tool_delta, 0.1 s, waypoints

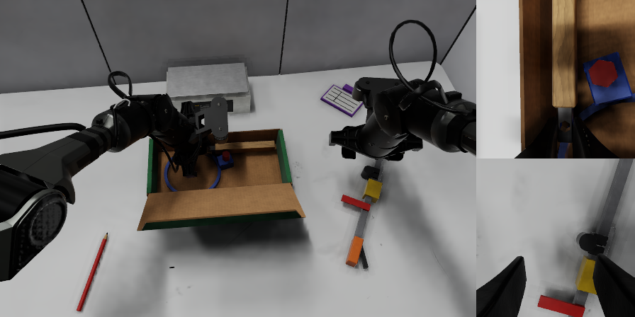R 226 577 391, 4 94 33, 100 -1 -9, 49. L -67 649 447, 34 89 31, 5 31 -95, 11. Camera 677, 0 84 55, 100 0 0

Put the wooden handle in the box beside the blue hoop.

R489509505499494508501 L499503502498500500512
